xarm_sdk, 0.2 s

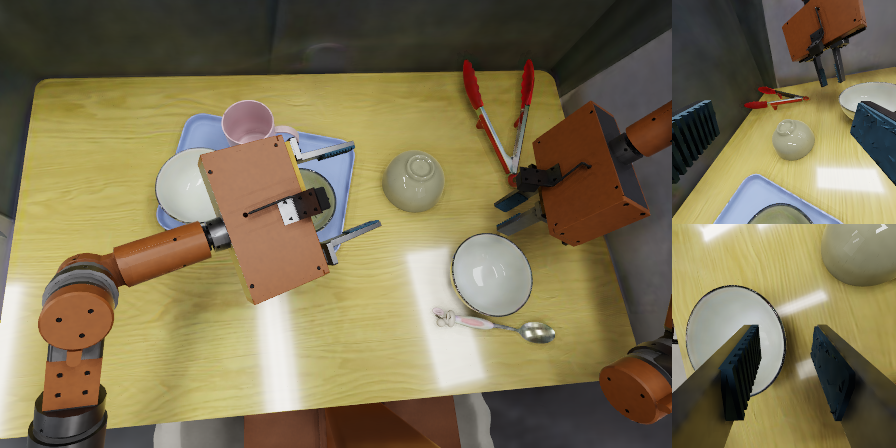R 370 -199 114, -15 40 -90, 94 -23 -26, 33. L 384 39 207, 36 -91 -21, -90 -28 -33, 88. Camera 207 105 629, 30 -9 -95, -8 -99 7
right.set_servo_cartesian([369.6, -198.8, 114.2, -164.1, -20.0, 70.4])
right.set_gripper_position(314)
left.set_servo_cartesian([384.5, 39.4, 207.1, -122.6, -67.0, -127.9])
left.set_gripper_position(850)

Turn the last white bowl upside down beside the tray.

right.set_servo_cartesian([371.7, -198.8, 115.5, -164.2, -20.2, 70.5])
right.set_gripper_position(310)
left.set_servo_cartesian([378.3, 67.6, 229.7, -147.3, -86.0, -101.0])
